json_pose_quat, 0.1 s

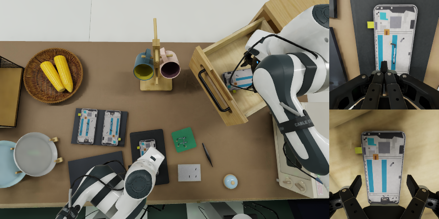R 693 -309 225, -1 1 -100, 99 16 -1, 88. L 356 90 45, 1 3 -100, 11 -99 -3, 1. Camera 468 28 873, 16 -4 -99, -2 -100 3
{"right": {"position": [0.693, -0.309, 0.225], "rotation": [0.007, -0.650, -0.760, 0.003], "gripper": 0.088}, "left": {"position": [0.356, 0.090, 0.045], "rotation": [0.014, -0.998, -0.054, -0.007], "gripper": 0.001}}

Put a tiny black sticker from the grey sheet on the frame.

{"right": {"gripper": 0.087}, "left": {"position": [0.352, 0.098, 0.033], "rotation": [0.002, -0.999, -0.054, 0.000], "gripper": 0.000}}
